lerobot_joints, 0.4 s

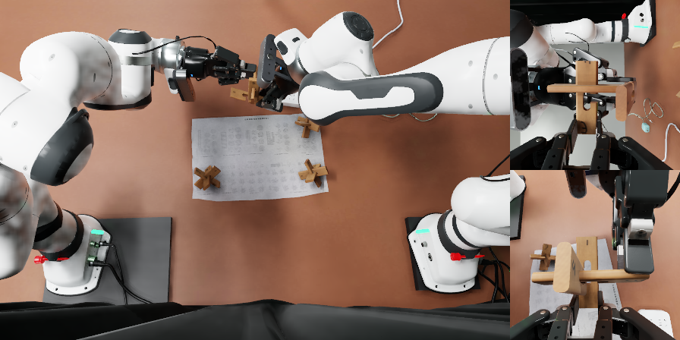R joints -15 2 72 -132 29 157 -52, 326 -2 258, 6 49 -87, 99 -11 1, 27. L joints 88 -23 -116 -134 -119 84 -130, 374 25 313, -18 -98 0, 1 0 -100, 27. Camera -165 29 1102, 33 -1 -94, -1 -100 1
{"right_j1.pos": -15.2, "right_j2.pos": 1.6, "right_j3.pos": 71.9, "right_j4.pos": -132.2, "right_j5.pos": 29.3, "right_j6.pos": 157.3, "right_j7.pos": -52.3, "right_grip.pos": 30, "left_j1.pos": 87.6, "left_j2.pos": -23.4, "left_j3.pos": -116.1, "left_j4.pos": -133.6, "left_j5.pos": -119.0, "left_j6.pos": 83.9, "left_j7.pos": -130.1, "left_grip.pos": 30}

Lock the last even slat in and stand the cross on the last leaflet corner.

{"right_j1.pos": -15.3, "right_j2.pos": -0.3, "right_j3.pos": 71.7, "right_j4.pos": -132.1, "right_j5.pos": 32.4, "right_j6.pos": 155.1, "right_j7.pos": -54.6, "right_grip.pos": 1, "left_j1.pos": 87.6, "left_j2.pos": -23.4, "left_j3.pos": -116.1, "left_j4.pos": -133.6, "left_j5.pos": -119.0, "left_j6.pos": 83.9, "left_j7.pos": -130.1, "left_grip.pos": 0}
